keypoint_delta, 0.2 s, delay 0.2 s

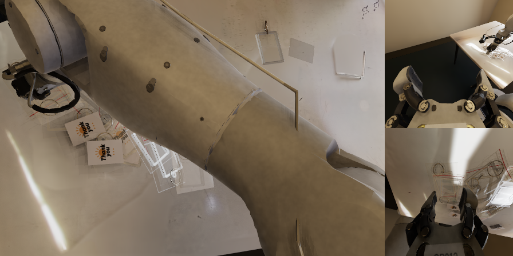R 27 674 194, -3 100 2, 84 2 54, 56. L -435 402 30, 34 26 90, 94 -1 -35, 126. Camera 708, 34 92 20, 94 -35 0

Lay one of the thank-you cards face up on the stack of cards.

R507482491511500493491499505
